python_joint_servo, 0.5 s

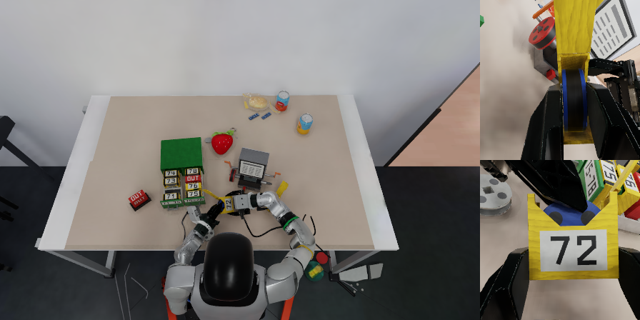R joints -56 -39 51 17 24 -7 55, 303 26 70, 1 87 -49, 92 18 35, 62. L joints 7 6 2 -33 -63 35 -1, 292 64 85, 88 -47 -7, -23 -55 81, 17. Camera -108 -15 1107, 51 1 -86, 5 -100 2
right.servo_j([-0.983, -0.689, 0.896, 0.302, 0.411, -0.131, 0.969])
right.gripper.move(0.062)
left.servo_j([0.120, 0.108, 0.031, -0.573, -1.099, 0.618, -0.015])
left.gripper.move(0.017)

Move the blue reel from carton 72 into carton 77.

right.servo_j([-0.983, -0.689, 0.896, 0.302, 0.411, -0.132, 0.968])
right.gripper.move(0.058)
left.servo_j([0.163, 0.195, 0.165, -0.656, -1.272, 0.692, 0.014])
left.gripper.move(0.014)
